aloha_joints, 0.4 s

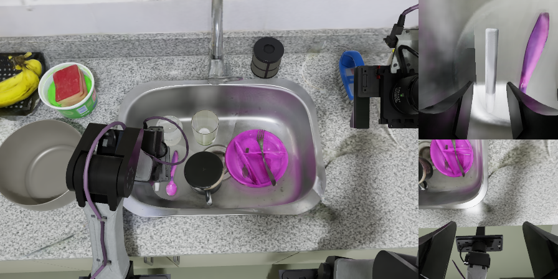R joints -12 85 110 -88 -4 -9, 273 -279 469, 45 -2 -89, -3 -100 1, 87. L joints -9 126 42 20 -4 -7, 333 187 25, 44 1 -90, -1 -100 -1, 43. Camera -4 37 1024, 41 -1 -91, -3 -100 0
[-0.150, 2.208, 0.741, 0.343, -0.070, -0.127, 0.50, -0.205, 1.491, 1.913, -1.529, -0.076, -0.161, 1.00]

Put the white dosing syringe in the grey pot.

[-0.149, 2.231, 0.750, 0.373, -0.068, -0.125, 0.48, -0.205, 1.491, 1.913, -1.528, -0.076, -0.161, 1.00]
